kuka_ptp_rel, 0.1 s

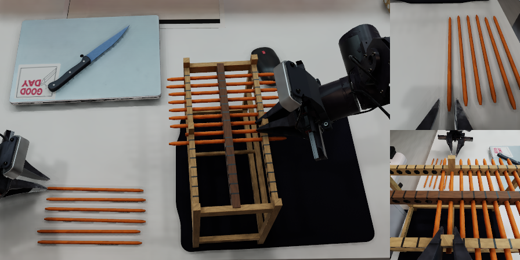R joints 2 108 95 -72 -59 -85, 359 -134 201, -2 86 -51, 100 1 -1, 12. L joints 17 129 87 -74 50 124, 353 274 30, -7 -81 -58, -100 7 1, 18. Camera 0 2 830, 49 -3 -87, -6 -100 1

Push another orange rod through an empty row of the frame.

R: GRIP(0.0)
L: PTP_REL {A1 -0.38, A2 0.02, A3 -0.58, A4 1.02, A5 0.21, A6 -0.59}
L: GRIP(14.0)
